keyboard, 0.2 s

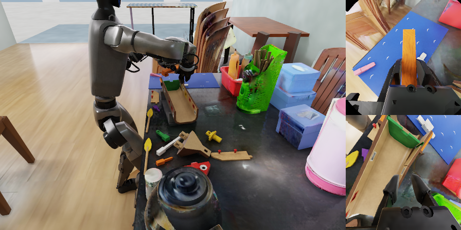R 51 390 895, -9 91 40, 76 -20 62, 26. L 3 423 1140, 56 70 45, 63 1 -78, 28. Camera 519, 0 54 84, 100 0 0

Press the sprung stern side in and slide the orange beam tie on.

R> d3 f3 s7 i3 e5 j4 L> a2 r6 s19 e8 x28
